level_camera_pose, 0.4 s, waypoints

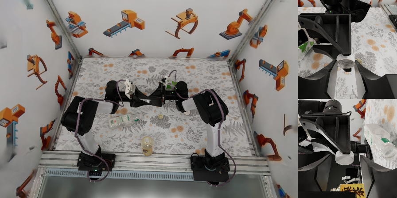R -5 807 449, -100 2 4, 1 100 -3, 54. L -21 802 445, 100 0 -3, -3 -2 -100, 31. Camera 942, -1 87 49, 100 1 0
R499702362400502504501600497054 L495700361600500497497498400031

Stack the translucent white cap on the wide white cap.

R499702362400501504501600497027 L495701361600500497497500400025
